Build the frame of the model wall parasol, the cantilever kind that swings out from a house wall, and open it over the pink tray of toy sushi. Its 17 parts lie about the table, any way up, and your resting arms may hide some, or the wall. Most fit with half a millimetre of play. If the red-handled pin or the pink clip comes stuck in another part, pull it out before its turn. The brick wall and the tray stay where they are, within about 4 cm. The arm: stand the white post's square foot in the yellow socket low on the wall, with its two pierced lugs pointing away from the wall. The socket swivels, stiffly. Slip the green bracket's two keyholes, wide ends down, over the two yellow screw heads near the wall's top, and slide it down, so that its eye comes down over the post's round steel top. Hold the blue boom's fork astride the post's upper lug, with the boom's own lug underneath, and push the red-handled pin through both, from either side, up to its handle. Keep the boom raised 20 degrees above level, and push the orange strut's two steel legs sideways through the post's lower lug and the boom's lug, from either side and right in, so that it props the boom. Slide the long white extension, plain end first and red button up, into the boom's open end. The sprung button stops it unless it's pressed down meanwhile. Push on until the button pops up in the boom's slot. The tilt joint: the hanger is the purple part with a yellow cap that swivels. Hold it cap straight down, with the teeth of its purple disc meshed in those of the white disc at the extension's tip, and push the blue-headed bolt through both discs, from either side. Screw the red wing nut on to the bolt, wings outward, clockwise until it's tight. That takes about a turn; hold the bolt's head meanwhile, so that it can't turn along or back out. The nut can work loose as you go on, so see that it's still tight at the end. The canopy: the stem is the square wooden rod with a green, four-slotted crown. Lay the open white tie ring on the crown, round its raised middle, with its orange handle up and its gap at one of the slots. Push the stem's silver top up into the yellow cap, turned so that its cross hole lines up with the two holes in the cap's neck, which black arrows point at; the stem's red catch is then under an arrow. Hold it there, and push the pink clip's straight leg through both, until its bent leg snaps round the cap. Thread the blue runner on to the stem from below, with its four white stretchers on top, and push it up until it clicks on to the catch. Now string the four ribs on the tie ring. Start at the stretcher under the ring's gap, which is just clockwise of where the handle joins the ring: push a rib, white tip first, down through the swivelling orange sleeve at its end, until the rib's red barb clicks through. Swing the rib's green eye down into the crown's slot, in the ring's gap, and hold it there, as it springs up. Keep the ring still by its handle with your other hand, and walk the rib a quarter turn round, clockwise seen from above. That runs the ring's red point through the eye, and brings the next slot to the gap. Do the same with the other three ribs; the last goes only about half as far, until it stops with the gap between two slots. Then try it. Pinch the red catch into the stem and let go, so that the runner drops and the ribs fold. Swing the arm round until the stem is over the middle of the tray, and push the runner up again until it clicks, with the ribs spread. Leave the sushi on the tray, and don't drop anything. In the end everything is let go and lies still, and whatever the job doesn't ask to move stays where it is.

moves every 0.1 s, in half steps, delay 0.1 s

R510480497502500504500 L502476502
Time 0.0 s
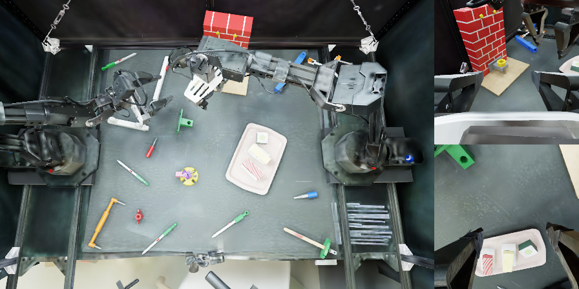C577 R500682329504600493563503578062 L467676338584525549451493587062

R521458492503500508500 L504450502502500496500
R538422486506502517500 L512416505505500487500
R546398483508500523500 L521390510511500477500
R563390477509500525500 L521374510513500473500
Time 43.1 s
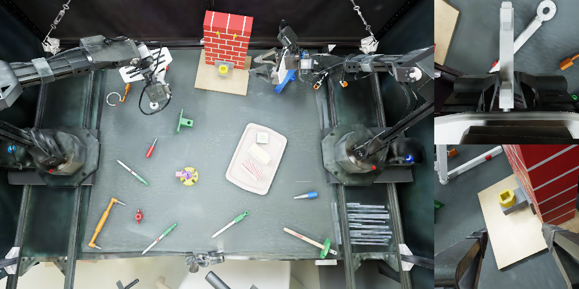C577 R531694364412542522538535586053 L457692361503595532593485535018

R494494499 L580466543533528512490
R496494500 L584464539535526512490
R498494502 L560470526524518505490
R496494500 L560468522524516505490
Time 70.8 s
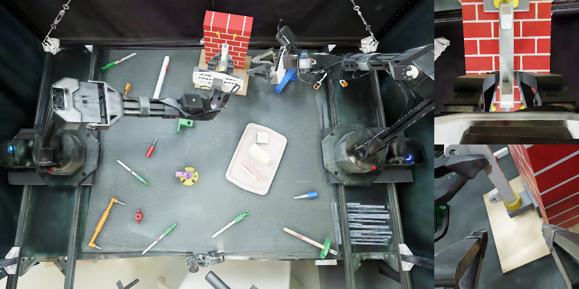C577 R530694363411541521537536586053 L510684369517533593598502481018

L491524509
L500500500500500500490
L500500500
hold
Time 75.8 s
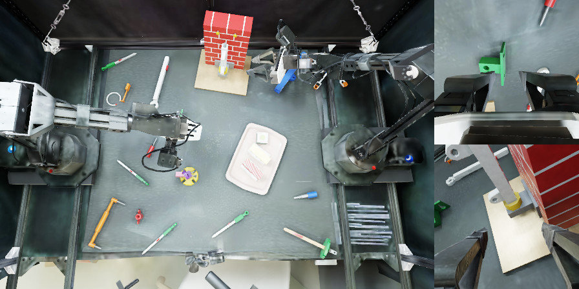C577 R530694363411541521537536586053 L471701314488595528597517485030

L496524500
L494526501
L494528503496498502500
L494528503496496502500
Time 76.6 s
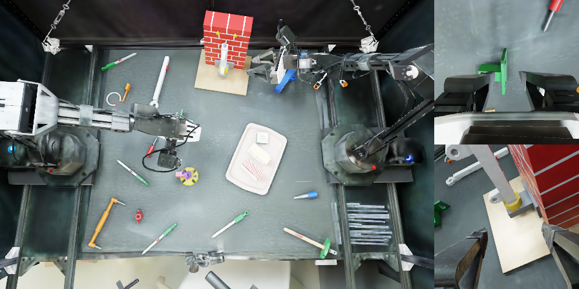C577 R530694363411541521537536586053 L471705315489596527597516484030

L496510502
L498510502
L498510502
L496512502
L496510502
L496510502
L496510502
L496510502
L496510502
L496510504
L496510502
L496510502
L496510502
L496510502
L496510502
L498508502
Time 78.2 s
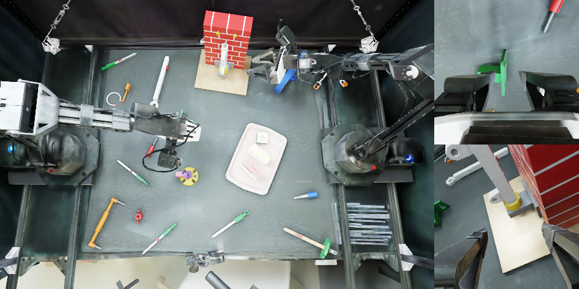C577 R530694363411541521537536586053 L471705315488596526598516485030

L496508502
L498504502
hold
L500504500
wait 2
L500508502
L498514504
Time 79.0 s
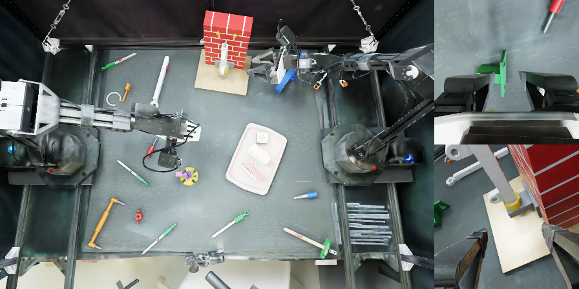C577 R530694363411541521537536586053 L471706315488596526597517485030

L498518504
L497518506
L497518506
L497518506
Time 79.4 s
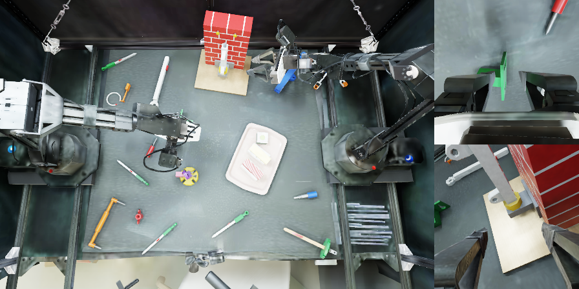C577 R530694363411541521537536586053 L470709315488596525598516485030

L497518506
L496520504502500502500
L495520506
L495520506
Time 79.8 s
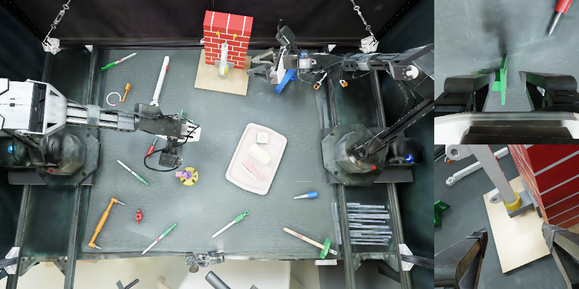C577 R530694363411541521537536586053 L470712316487596526597517485030

L498520504
L498520502
L498514502
L498514504
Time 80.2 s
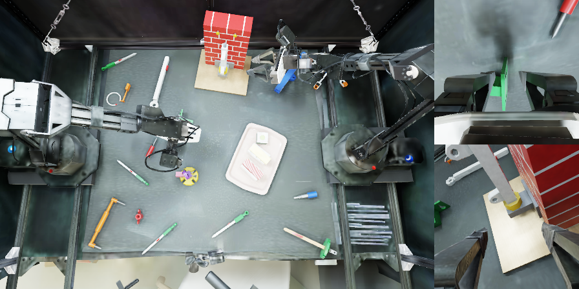C577 R530694363411541521537536586053 L470715316487596526597517485030

L498514504
L498518504
L496514502
L496508502
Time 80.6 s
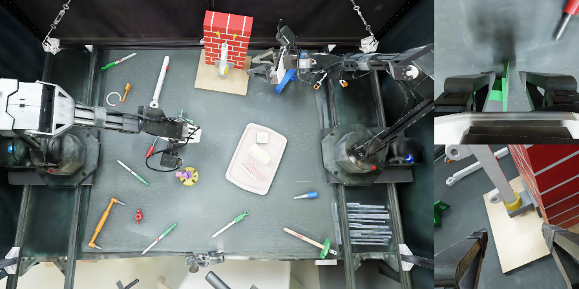C577 R530694363411541521537536586053 L470717316487596526597517485030

L498504502
L498504504500498500469
L498502504500498500469
L498502502500498500483
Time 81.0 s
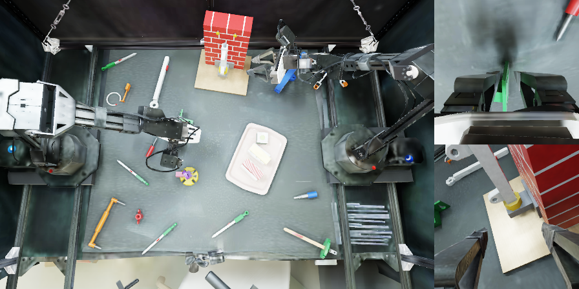C577 R530694363411541521537536586053 L470717316487596526597517485005

hold
L496502500
L498502502
L498504502
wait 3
L500478500
L502452500
L501428508506496499496
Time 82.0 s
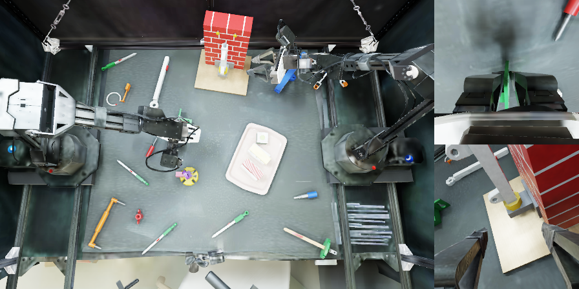C577 R530694363411541521537536586053 L469715316485595526597519486004

L508410519515494494496
R503492492508500497500 L507422533529492493496
R508484485517498492500 L508438541537490492496
R513474469526498485494 L514448538541492488496
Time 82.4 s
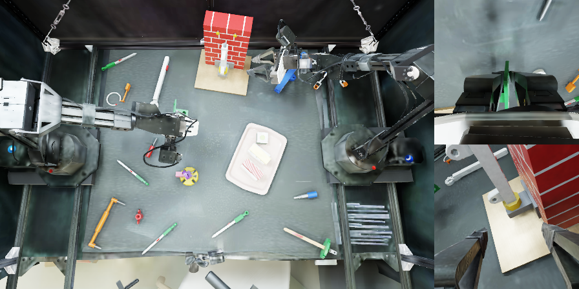C577 R531693363412542522537533587053 L468705321484592535598519494004

R518466464532498481494 L518450538544492487496
R527466459536498480500 L522448537544494483496
R533468459539498478500 L522448535544496481496
R525470469539498478500 L525448531542498480496
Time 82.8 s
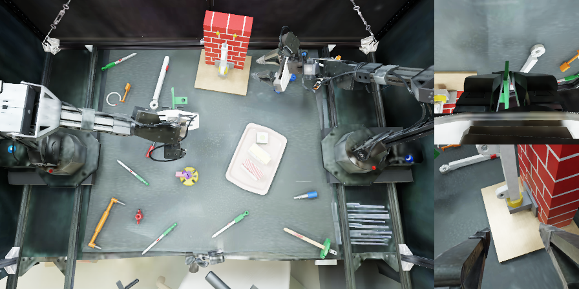C577 R535686357417546530537506593047 L470697330488580559599510507004

R518470480539498478500 L525448527543498478496
R505470492537500476500 L528448523541500476496
R498466504537500476500 L530448517541502476496
R483458510537500476500 L533448514539504474496
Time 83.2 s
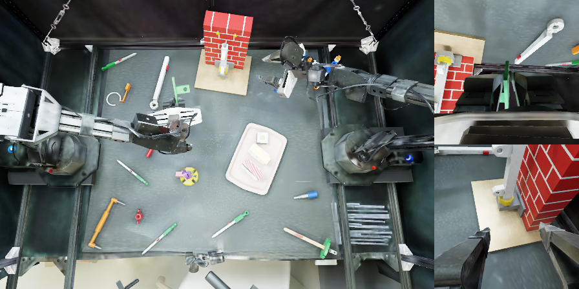C577 R537680354423549541534478591047 L474689335496564576599493511004

R474446519539500476500 L535448510537506474496
R464434518537500476500 L538448504535508472496
R458430518535500476500 L540448500535510470496
R453426511533500475500 L541448492531512469496
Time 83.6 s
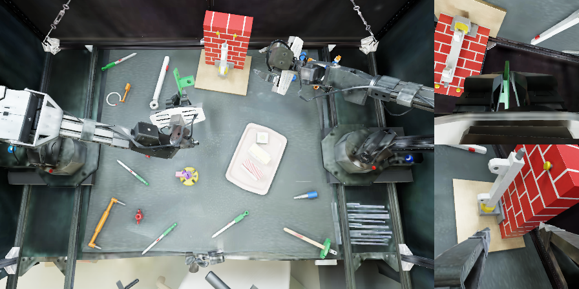C577 R532671357430550551527453584047 L479681337508547588596473506004

R449422505531498475500 L537452490529512471496
R458438502522500480500 L531460489522510478496
R459444492516500482500 L530466487518510480496
R456442483516498480500 L530464483518512478496
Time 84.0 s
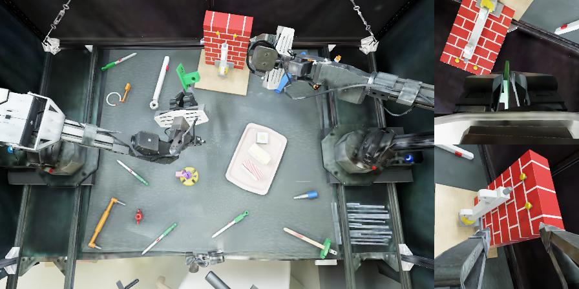C577 R525659357436550558518436575047 L484674337518533593591459497004

R450440477516496478500 L532462481519514476496
R451442467512494477500 L531462477519514476496
R452444459511492477500 L531462477517514476496
R453446453509492477500 L531460475517514476496
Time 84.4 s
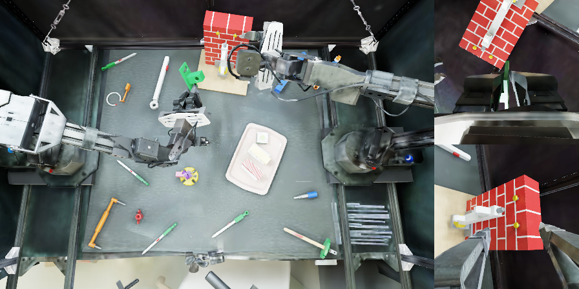C577 R517649351441554560504428569047 L489669334527521594584447487004

R465462466506494483500 L524470478512512483496
R474466461504494482500 L522472478510512483496
R475464453504492480500 L525468474512514479496
R469454436505488476500 L529462469513518473496
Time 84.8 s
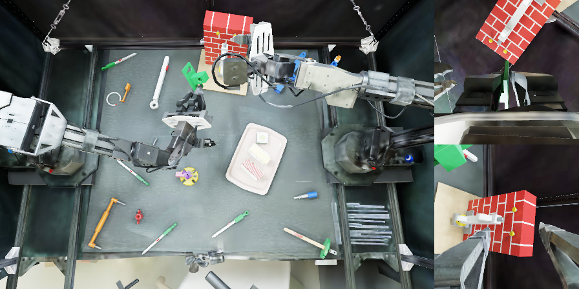C577 R512643344445559559491425566047 L493664332535512593576439479004

R475470453504492484500 L521472474510512481496
R481472450502490484500 L521472470510514483496
R486470446502488480500 L523468468510516479496
R483466434500484478500 L528464463511520475496
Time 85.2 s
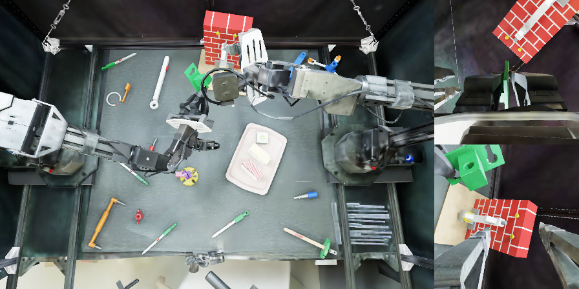C577 R509638334449565556477426564047 L496660329542503591567432471004

R486468424500482478500 L526466461511520477496
R490474423499480476500 L524466460511518477496
R494476429500482478500 L522470462508518479496
R494480439500484482500 L518474464508516483496
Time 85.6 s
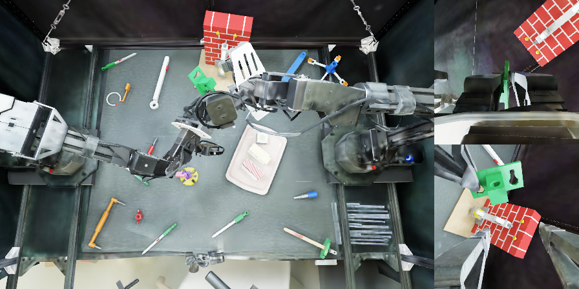C577 R508633320452573549459432560047 L500656324551493586555425462004

R495486449500486484500 L515476469506514485496
R496490459499488486500 L513478473503512486496
R497492470499490490500 L509484477503510490496
R491502489500494496500 L506486483503506494496
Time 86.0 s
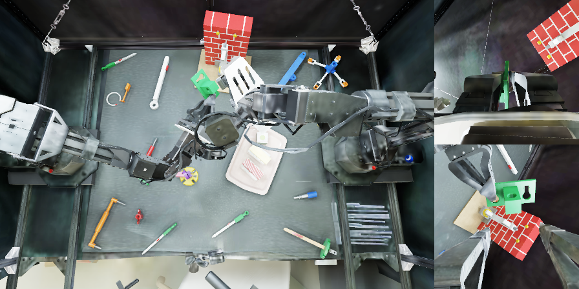C577 R507632312455577545447436556047 L502653321555488583547423457004

R488508501 L504490484503504494496
R487510509 L503490486502504496496
R489514511 L503492488
R491518513 L503490488
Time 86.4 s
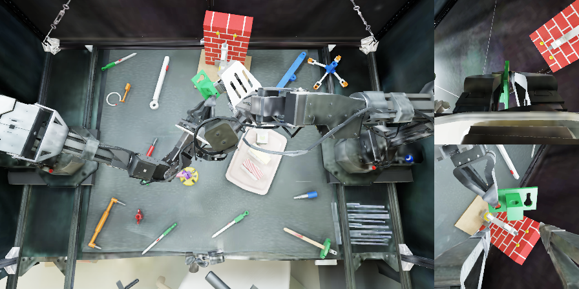C577 R506633311453577544447436556047 L502653321555487582547423457004

R490520515 L501490488
R490518515500502496500 L503492488
R495512513 L501490488
R497508510 L501492490
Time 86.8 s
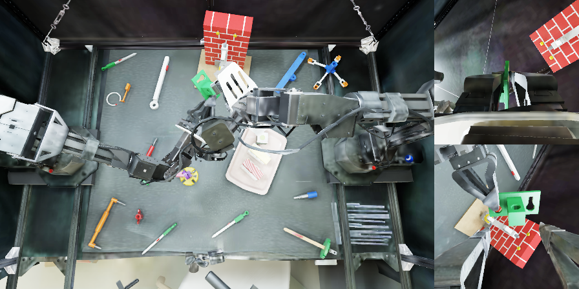C577 R505635312454578543446437556047 L502653321555487582547423457004

R499500510 L503490488
R497502508 L503492488
R497502508 L503490488
R497500508 L503492488
R497500510 L503490488
R497498508 L503492488
R499500510 L503492488
R499498508 L503490490
R499498510 L501490490
R499500508 L501494494
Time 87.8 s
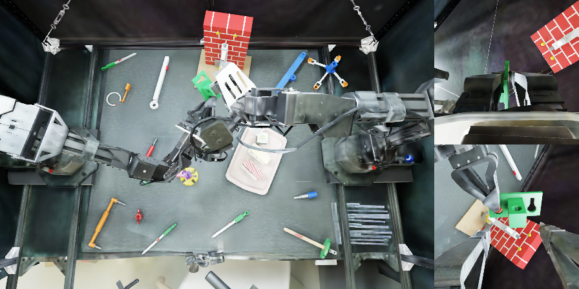C577 R505636312455578543445438556047 L502653320556487582546423456004

R499500508 L500494496
R499498510 L500494498
R499500508 L498496498
R497498508 L500494498
R499498510 L500494498
R499496510 L498496498
R499498508 L500496498
R497498508 L500496498
R497498510 L498494498
R497498508 L500496498
R497498508 L500496498
R497498508 L500496498
R497498508 L500496498
R497502512 L500496498
R496504516 L500496500
R494508515 L500494500
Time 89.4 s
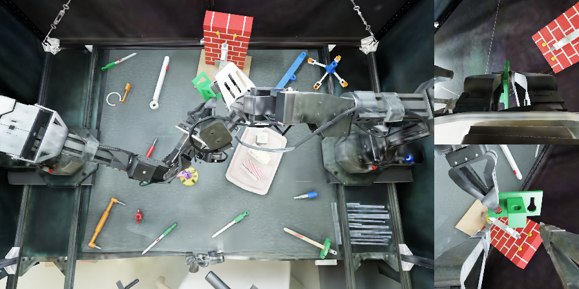C577 R504636313455578543446438556047 L502653319556486581546423455004

R495508512 L500496498
R495512512
R497514514
R494516515
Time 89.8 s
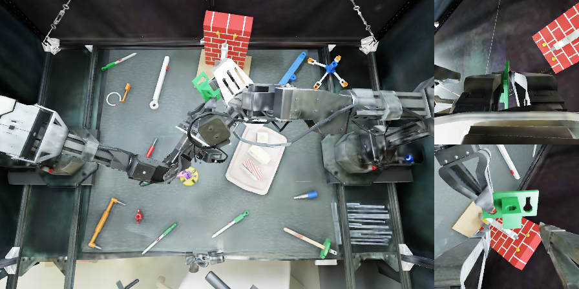C577 R503637315454578544446437556047 L502653319557486581546423455004

R494516517 L500496502
R494518515
R496516516
R496514516
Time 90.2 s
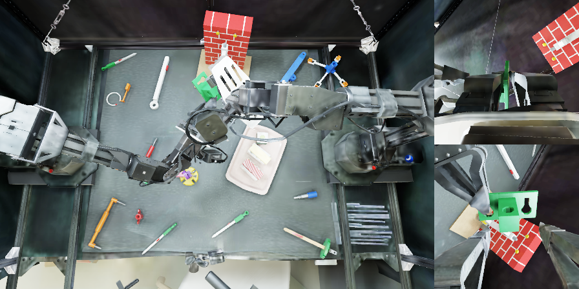C577 R502638318454578544446437556047 L502653319557486581546423455004

R496516516500498498500
R495516513
R495518513
R493520511
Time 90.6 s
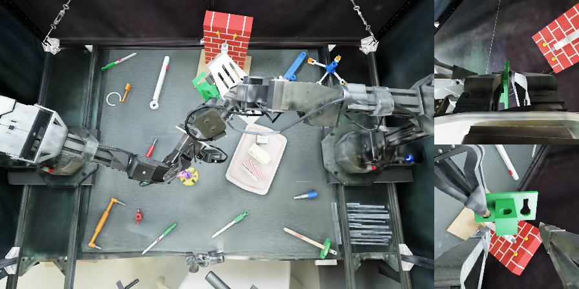C577 R501639319454578543445437555047 L502653319557486581545423455004

R495520510
R495520510
R493518509
R493518509
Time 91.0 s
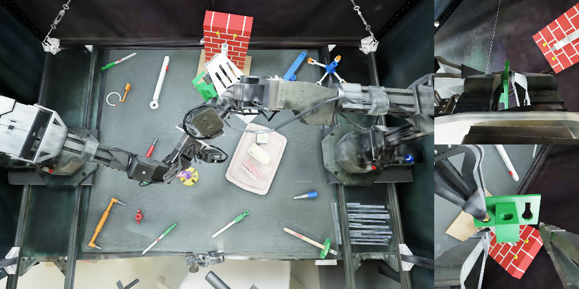C577 R500642321454578543445437555047 L502652319557486581545423455004

R497514506
R500508502
R502508502500500498460
R502508502500500498460
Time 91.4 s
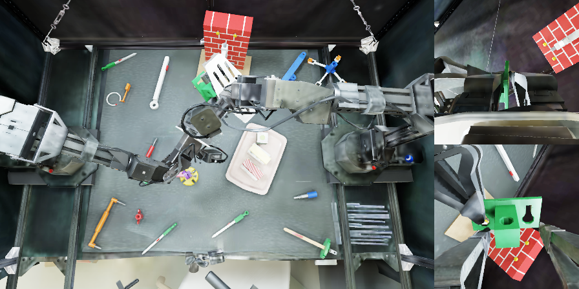C577 R499643321454578543445437556034 L502652319556486581545423455004

R500508500500500500466
R500504502502500500479 L505504492
R500502502502500500479 L503506494
R500502502500500500479 L503504494
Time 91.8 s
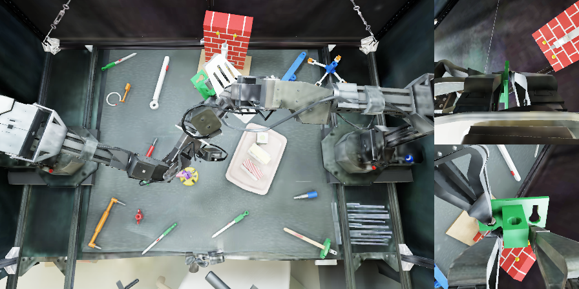C577 R500644322455578543445438555022 L502652320555486582546422457004

L502502496
L503502494
L503502494
L503504494
L503504494
L503502494
L503502494
L503502494
L503502492
L503502494
L503502494
L503502494
L503502494
L503502492
L503500492
L503502494
L503502494
L503502492
L505502492
L503502492
L503502492
L503502492
L503500492
L503502492
L503502494
L503502492502502500517
L503502492502502500517
L503502494500502500513
R501500494 L500504498
R501500492 L500504498
